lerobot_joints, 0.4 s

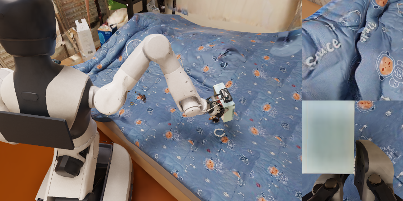R joints 51 -59 -164 -112 108 -31 -34, 146 -800 264, 30 -85 -43, -95 -28 -11, 2. L joints 113 -81 -89 -123 80 -2 -26, 451 242 189, 95 -13 -27, -13 -99 0, 126. Camera -482 -467 1012, 66 7 -75, 11 -99 0
{"right_j1.pos": 50.7, "right_j2.pos": -58.8, "right_j3.pos": -164.0, "right_j4.pos": -111.7, "right_j5.pos": 108.1, "right_j6.pos": -30.7, "right_j7.pos": -33.7, "right_grip.pos": 1, "left_j1.pos": 113.3, "left_j2.pos": -80.8, "left_j3.pos": -89.0, "left_j4.pos": -123.1, "left_j5.pos": 79.7, "left_j6.pos": -2.4, "left_j7.pos": -26.4, "left_grip.pos": 100}

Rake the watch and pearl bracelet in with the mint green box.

{"right_j1.pos": 62.3, "right_j2.pos": -79.5, "right_j3.pos": -166.1, "right_j4.pos": -118.9, "right_j5.pos": 113.8, "right_j6.pos": -21.6, "right_j7.pos": -6.3, "right_grip.pos": 0, "left_j1.pos": 113.3, "left_j2.pos": -80.8, "left_j3.pos": -89.0, "left_j4.pos": -123.1, "left_j5.pos": 79.7, "left_j6.pos": -2.4, "left_j7.pos": -26.4, "left_grip.pos": 100}
